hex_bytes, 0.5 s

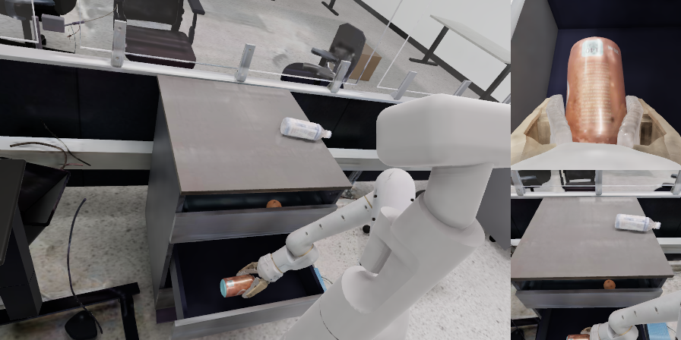R 282 1095 634, -63 74 -25, -32 4 95, 65. Camera 700, 19 64 75, 96 -29 0

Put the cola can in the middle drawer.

75E8098AE80E81C832DC3
